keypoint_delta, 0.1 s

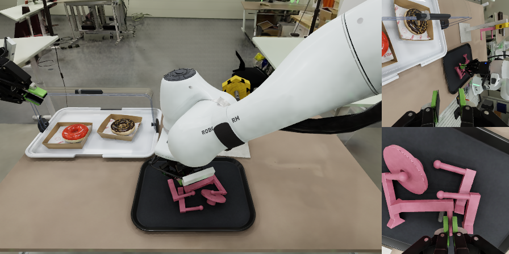R -17 542 430, 1 100 1, -90 1 -43, 8. L -423 326 543, 81 58 3, 58 -80 -12, 34. Camera 581, 1 62 79, 100 -2 0

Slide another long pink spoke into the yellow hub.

R499465499494499496509499503 L500500500498503501503496499
